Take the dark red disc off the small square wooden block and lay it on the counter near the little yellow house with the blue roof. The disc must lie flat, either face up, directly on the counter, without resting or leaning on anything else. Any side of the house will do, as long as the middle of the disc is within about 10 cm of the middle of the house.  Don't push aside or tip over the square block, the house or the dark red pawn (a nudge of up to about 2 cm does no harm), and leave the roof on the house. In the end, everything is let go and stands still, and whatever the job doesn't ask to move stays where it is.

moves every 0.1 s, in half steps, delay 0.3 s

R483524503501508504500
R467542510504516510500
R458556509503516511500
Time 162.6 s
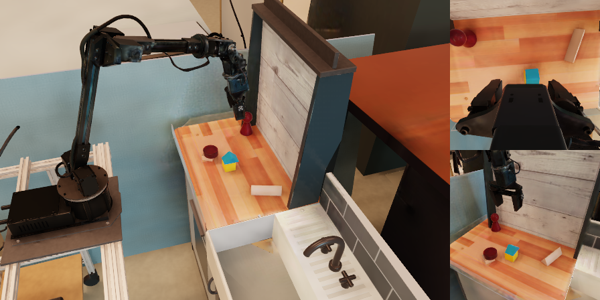C540 R507635445519598498478507597056

R453558516504512510500
R455552517503508508500
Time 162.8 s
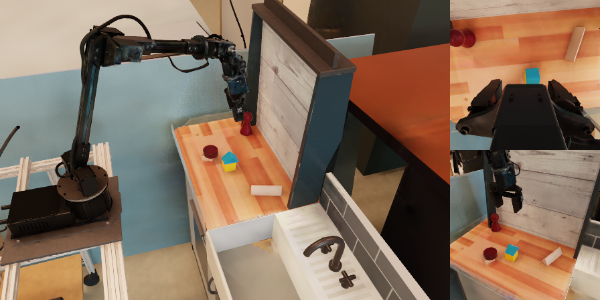C540 R505639444517598497484506598056

R458552514503508508500
R463550514503508508500
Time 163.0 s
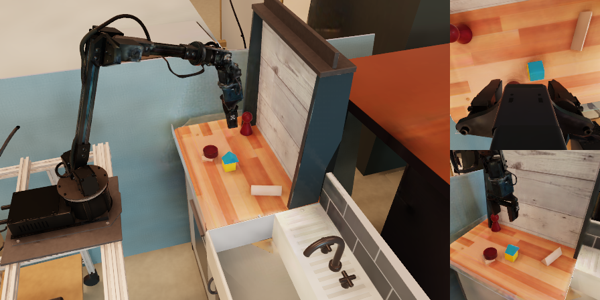C540 R501644445515599498489503599056

R469542511501508507500
R473536510501506507500
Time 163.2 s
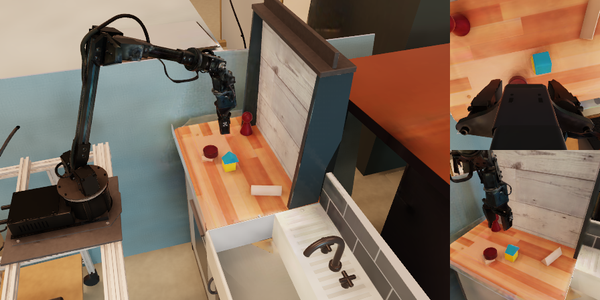C540 R496650447512599499493502600056

R479524510501504507500
R487522507501506504500
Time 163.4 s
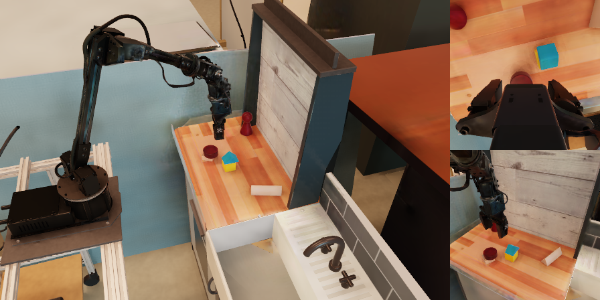C540 R494653447510600499495501600056

R490522507501506504500
R492520508503506506500
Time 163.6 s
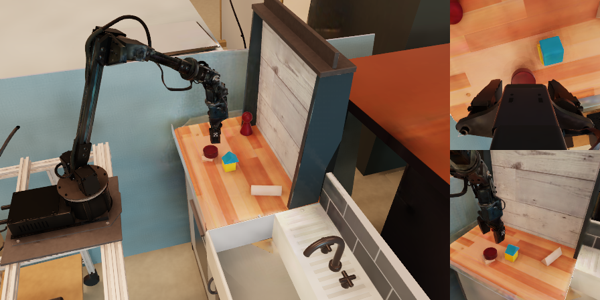C540 R492656447508600499497501600056

R493518507501504504500
R492516506501504504500
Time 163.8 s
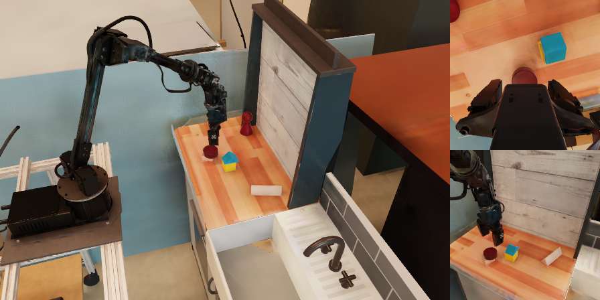C540 R492658448506600500499500600056

R493516507501504504500
R493516507501506504500
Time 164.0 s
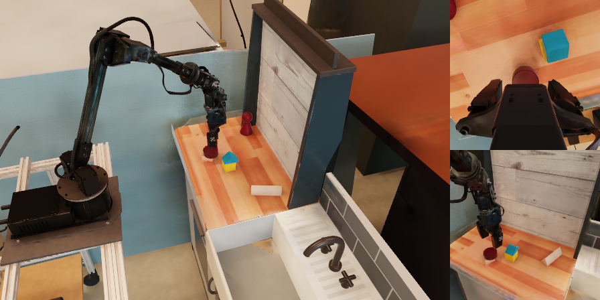C540 R491660448505600500501500600056

R494512506
R497506506
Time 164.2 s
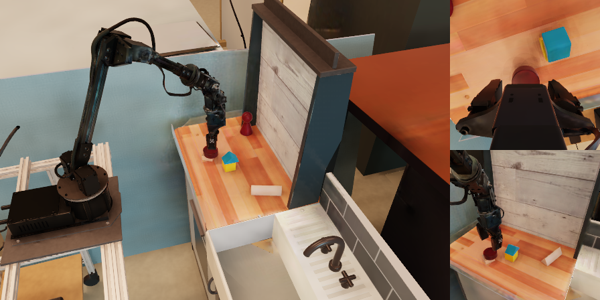C540 R491661448504600500502500600056

R497502506
R497502506
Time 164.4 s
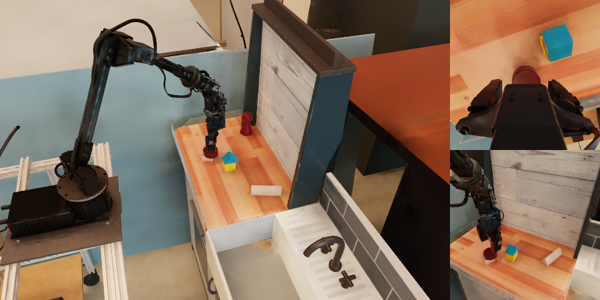C540 R491662448504600500503500600056

R497502506
R497502506
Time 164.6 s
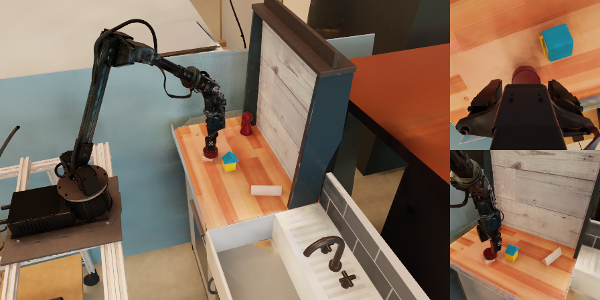C540 R491662448504600500503500600056

R499500504
hold
hold
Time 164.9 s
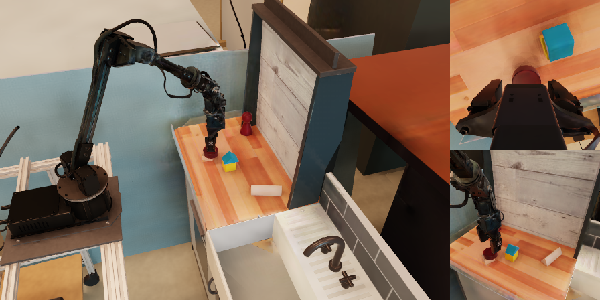C540 R490662448503600500504499600056

hold
hold
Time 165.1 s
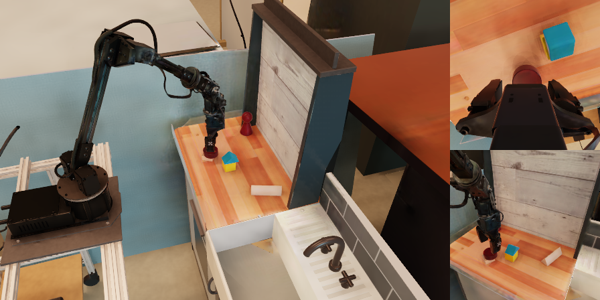C540 R490662448503600500504499600056

R499512504
R494528506
R496534504
R494534500
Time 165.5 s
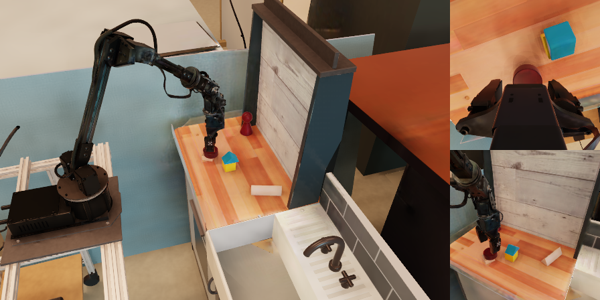C540 R490664449504600501504499600056

R497530497
R497526497
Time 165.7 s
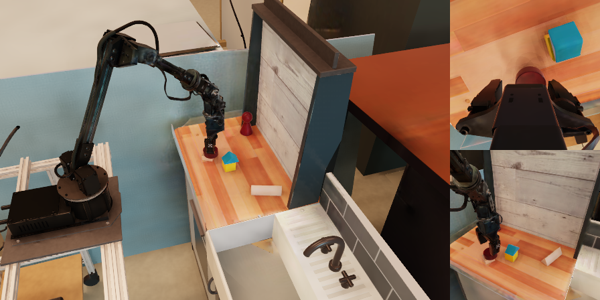C540 R490666450504600501504499600056

R497516497499500501460
R497506497499500501460
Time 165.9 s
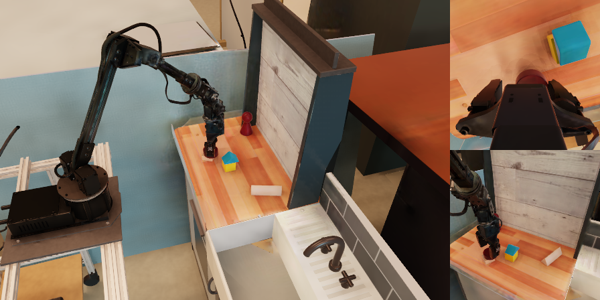C540 R490670450504600501504499600056

R499502499500500500460
R499502499500500500462
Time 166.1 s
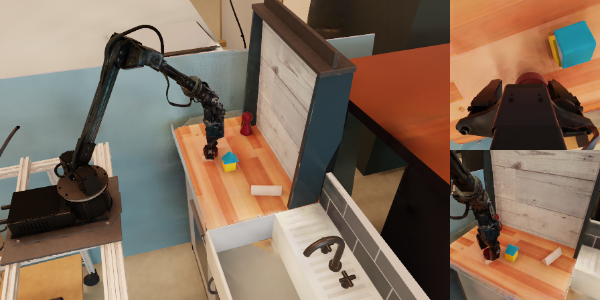C540 R490671450503600501504499600042

R499500499500500500462
R499500499500500500462
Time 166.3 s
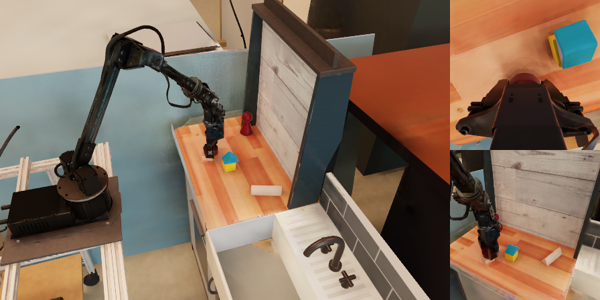C540 R490671450503600501504499600039

R499488499
R499474499
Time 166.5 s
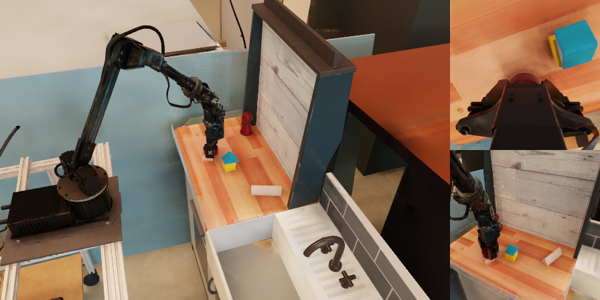C540 R489670449503600501504499600039

R499460499
R499448499
R501460501
R501480501
R500492500
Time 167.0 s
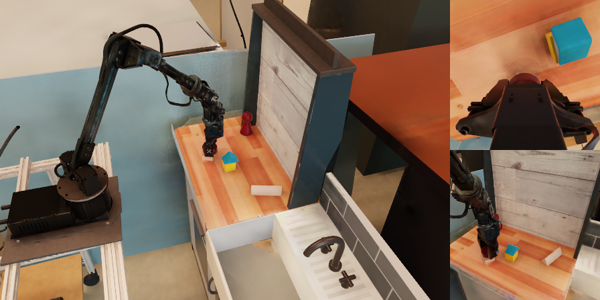C540 R489667449502600500504500600039

R500494497
R501492499
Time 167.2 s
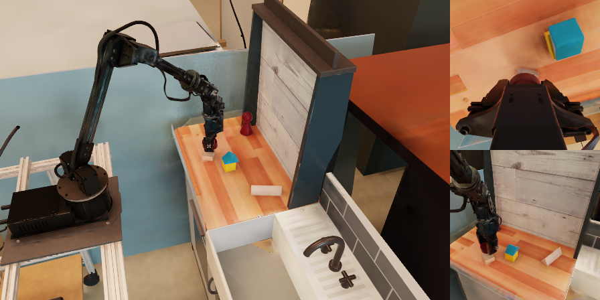C540 R489665449503600501504499600039

R500494500
R500496500
hold
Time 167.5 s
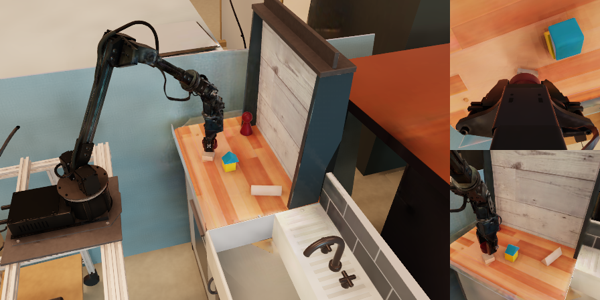C540 R489665449503600500504499600039

hold
hold
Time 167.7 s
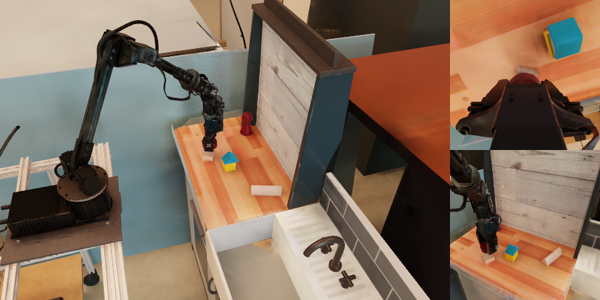C540 R489665449503600500504499600039

hold
R513470499
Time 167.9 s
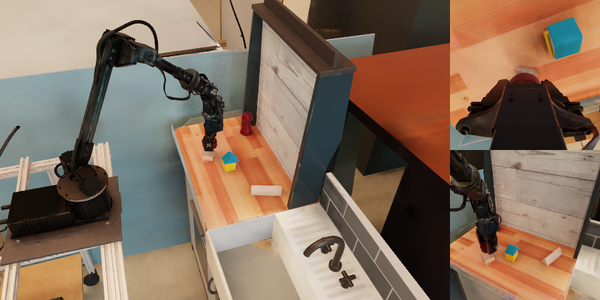C540 R488664449501600499504501600039

R527440499
R551444494
R569456490
R576468483501504499464
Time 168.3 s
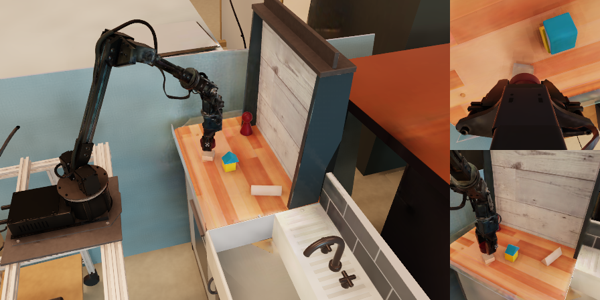C540 R488660449499600498504502600039

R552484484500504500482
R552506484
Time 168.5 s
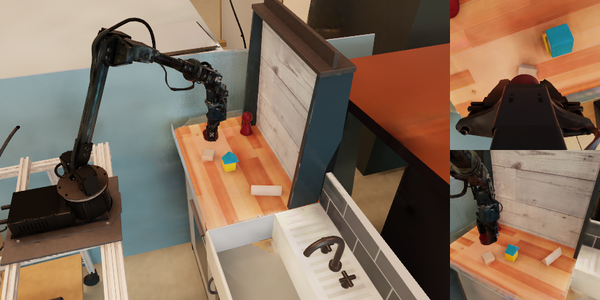C540 R496653449502600500503500600009

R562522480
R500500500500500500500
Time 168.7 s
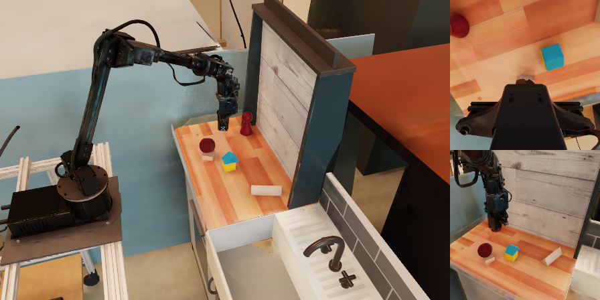C540 R501651448503600501504499600000

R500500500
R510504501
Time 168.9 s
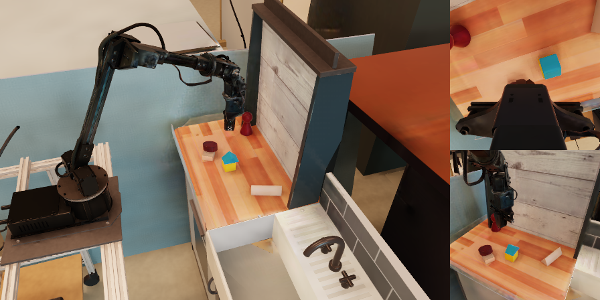C540 R505652448503600501503499600000

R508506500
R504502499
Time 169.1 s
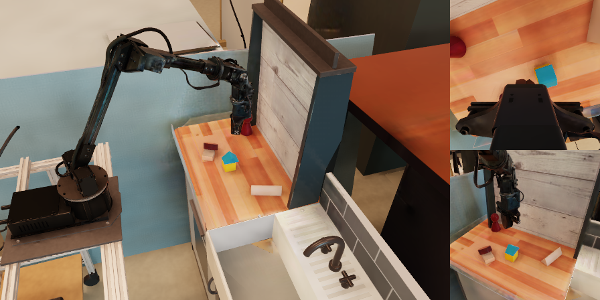C540 R505653447501600500504500600000

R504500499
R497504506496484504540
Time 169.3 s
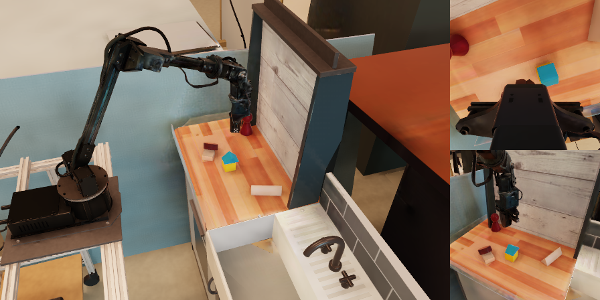C540 R506652447502600501504499600000

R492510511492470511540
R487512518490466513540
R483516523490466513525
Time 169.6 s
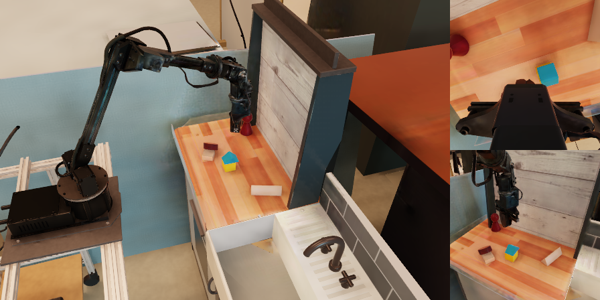C540 R506651447501600500501500600011

R480516523490466513512
R482514521490466513500
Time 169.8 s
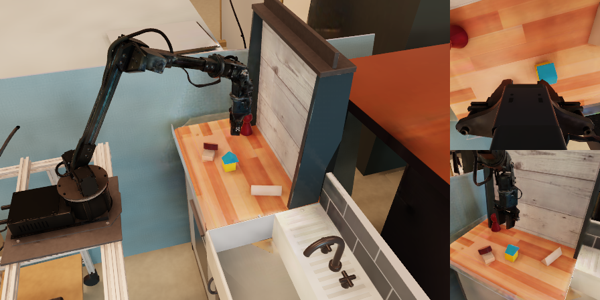C540 R505652449496600496489503599044

R482516521490466513500
R484516521489466511500
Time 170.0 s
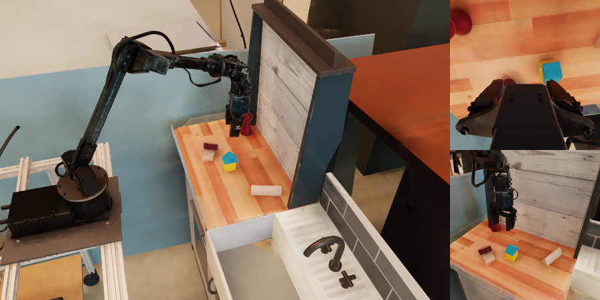C540 R502653451491599492474506596055

R483518520489464511500
R483518520489464511500
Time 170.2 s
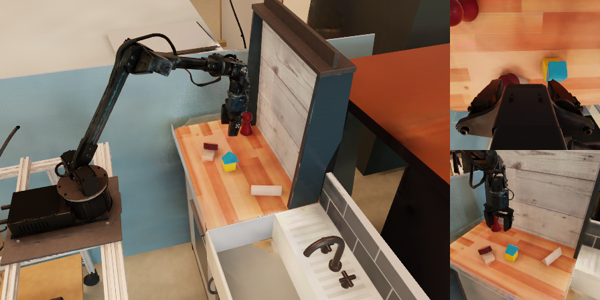C540 R500654453488598487463507593055

R483518520487466513500
R484518518489466514500
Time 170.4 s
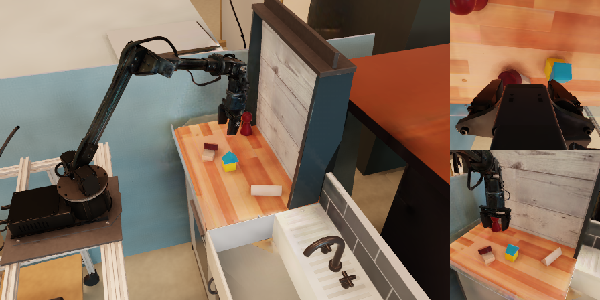C540 R499655455486598483454508588055

R483520517490466513500
R482520516489466511500
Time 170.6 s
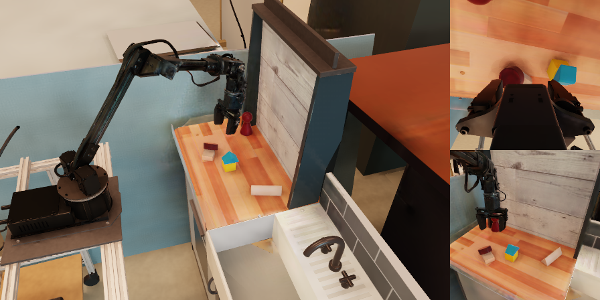C540 R497656457483596476440509580055

R482520516489464511500
R483522517490464513500
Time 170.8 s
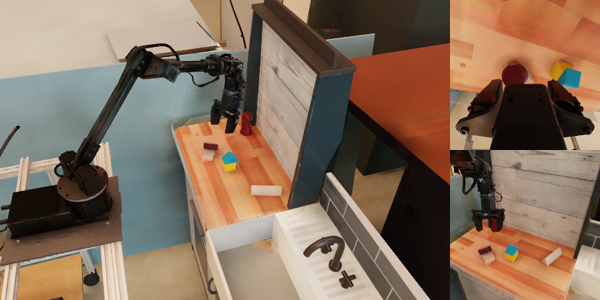C540 R496658458482594472433509574055

R482524513489466514500
R484524510489468511500
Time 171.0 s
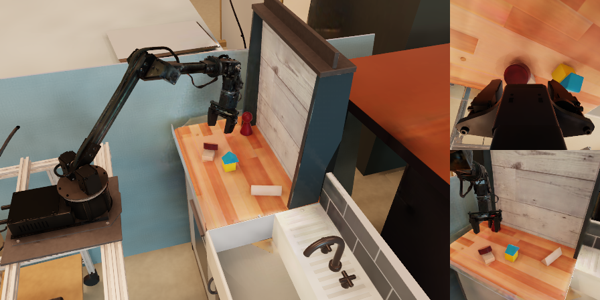C540 R494659460482592465422508562055

R492518506493480507500
R492516503494482506500
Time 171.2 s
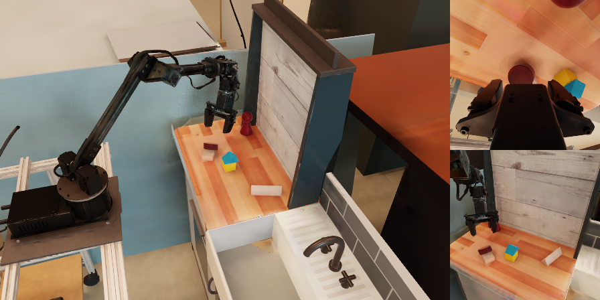C540 R493661460481590461416506554055

R494514500494480506500
R494516500493480507500
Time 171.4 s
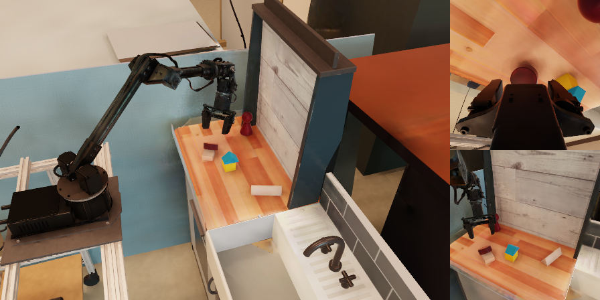C540 R491663461482588456411505546055

R494514500494484506500
R496514496494482506500
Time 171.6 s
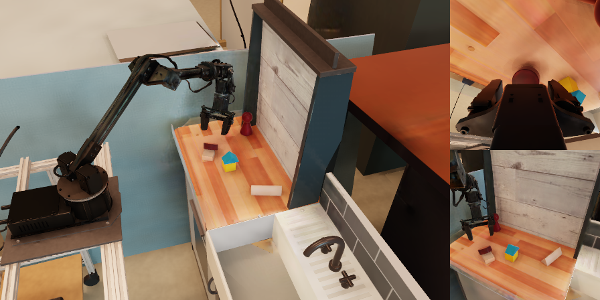C540 R491664461483587454408503540055

R497514494492476508500
R497514494493478507500
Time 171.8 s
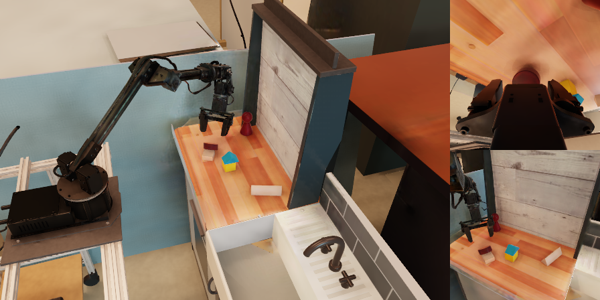C540 R490665461483586452407502536055

R497512497496488504500
R499504499
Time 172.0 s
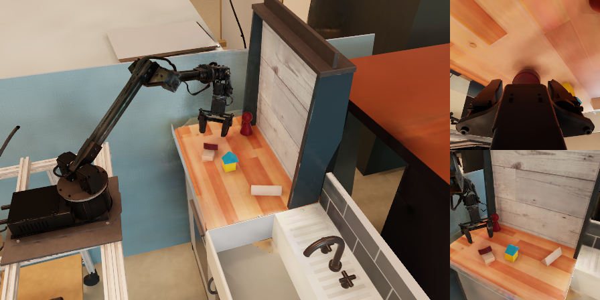C540 R490666460485584448404500527055

R500504497
R501504499
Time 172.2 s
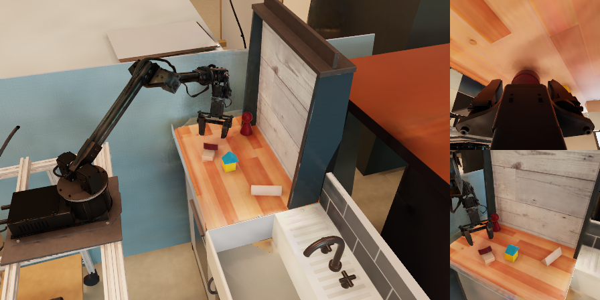C540 R490666460486584447403499524055

hold
hold
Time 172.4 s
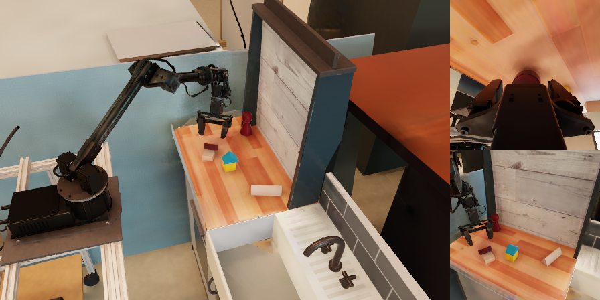C540 R490666460486584447403499524055

hold
R500510489
R497516477
R497518477
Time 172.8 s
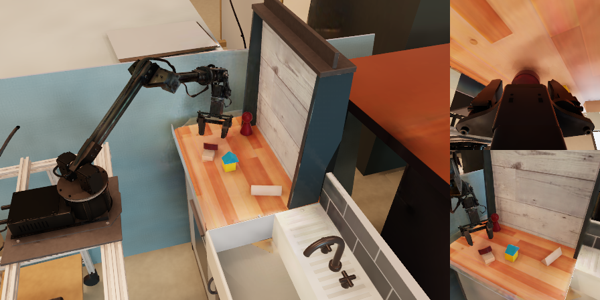C540 R490667460487584447403499523055

R499520479
R500514486
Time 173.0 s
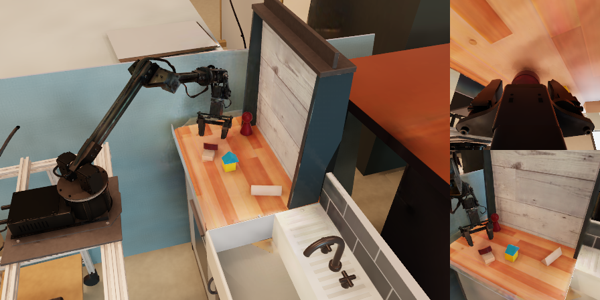C540 R489669458486583445403499522055

R501514487
R501506493501502499460
